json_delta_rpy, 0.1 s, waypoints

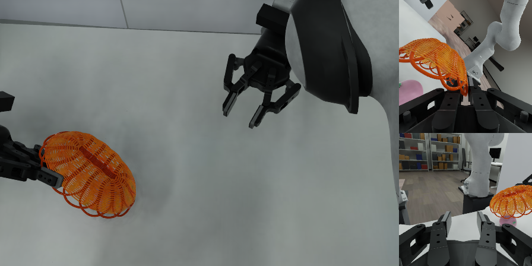R 416 -39 159, -89 41 -20, 40 91 6, 39. L 280 251 139, -35 -93 -8, -66 18 73, 7. Camera -36 -6 772, 55 5 -83, 9 -100 0

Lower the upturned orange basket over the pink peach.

{"right": {"position": {"x": -1.6, "y": 0.4, "z": -1.3}, "rotation": {"roll": 0.2, "pitch": 0.2, "yaw": 0.3}}, "left": {"position": {"x": 3.2, "y": -8.5, "z": -3.2}, "rotation": {"roll": 0.5, "pitch": 1.5, "yaw": -0.6}, "grip": 0.00}}
